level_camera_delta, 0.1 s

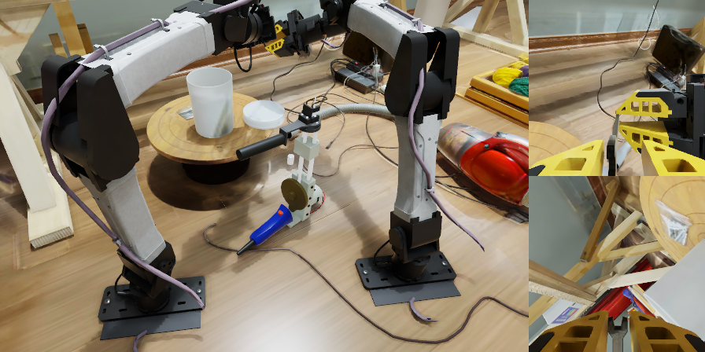R 14 292 817, -90 38 21, 15 73 -66, 12. L -17 230 742, 16 29 94, 96 -27 -8, 22. Camera 615, 0 67 74, 100 0 0

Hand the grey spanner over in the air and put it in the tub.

R500501500500500500495 L498500501500499501498
